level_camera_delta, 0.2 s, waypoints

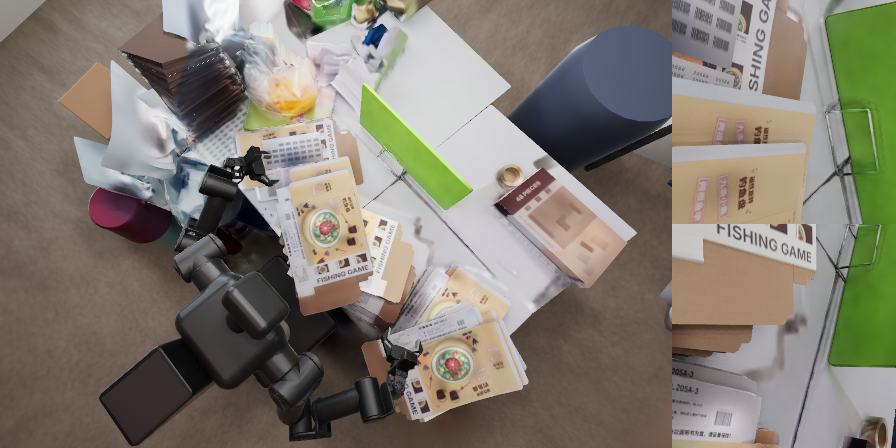R 251 1264 -158, 29 53 79, 93 2 -35, 105. L -240 1274 480, 76 61 22, 31 -5 -95, 106. Camera 1484, 0 98 19, 100 0 0

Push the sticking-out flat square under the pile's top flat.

R395537517514476499487 L597550530478505502488
